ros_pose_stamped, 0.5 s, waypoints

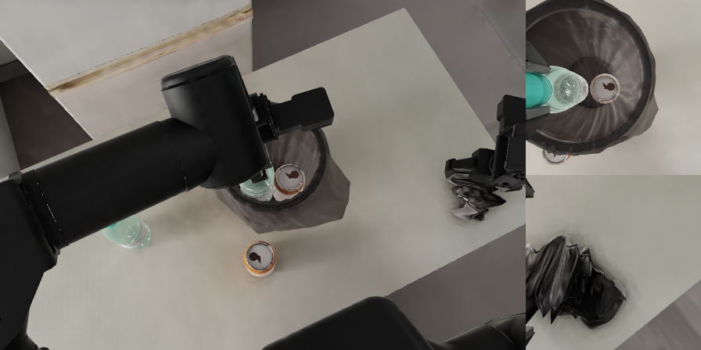R 235 -468 67, 0 0 -100, -59 -81 0, 106. L 377 -34 302, 0 -14 -99, -100 9 -1, 32. Camera 157 42 1050, 25 -10 -96, -37 -93 0
right_pose: {position: {x: 0.2351, y: -0.4676, z: 0.0674}, orientation: {x: -0.951, y: 0.310, z: 0.000, w: 0.001}}
right_gripper: {position: 0.1062}
left_pose: {position: {x: 0.3771, y: -0.0342, z: 0.3025}, orientation: {x: 0.674, y: -0.736, z: 0.051, w: 0.050}}
left_gripper: {position: 0.0323}

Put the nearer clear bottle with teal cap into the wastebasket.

left_pose: {position: {x: 0.3756, y: -0.0339, z: 0.2688}, orientation: {x: 0.674, y: -0.736, z: 0.049, w: 0.053}}
left_gripper: {position: 0.0217}
